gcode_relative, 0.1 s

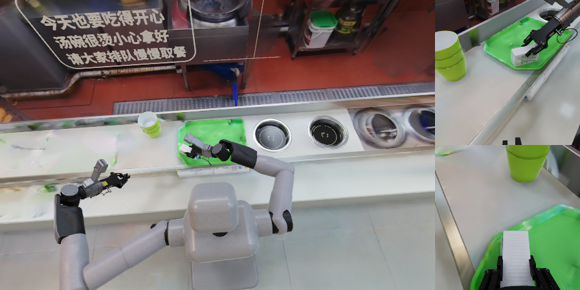R 459 129 174, 42 65 -63, 85 -52 2, 35. L 307 432 258, 49 -59 -64, -77 -64 0, 10. Camera -118 5 1322, 46 -3 -89, -10 -99 -2

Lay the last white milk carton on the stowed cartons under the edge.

T1 G91 G1 X0.4 Y-0.3 Z1.2 A0.0 B0.0 C0.0 S24.3
T2 G91 G1 X0.0 Y0.0 Z0.0 A0.0 B0.0 C0.0 S10.2
